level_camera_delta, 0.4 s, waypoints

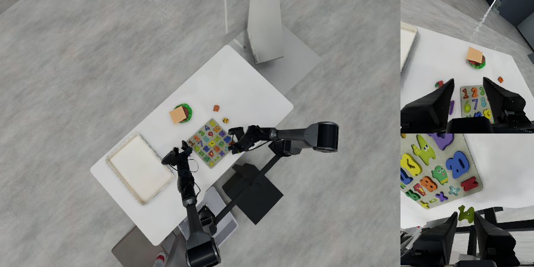R 209 882 4, -11 92 -37, 96 19 18, 31. L -108 806 30, -21 62 76, 68 -46 57, 60. Camera 943, 0 99 12, 100 0 0

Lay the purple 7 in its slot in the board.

R486517541536480505496 L473539489460488503499
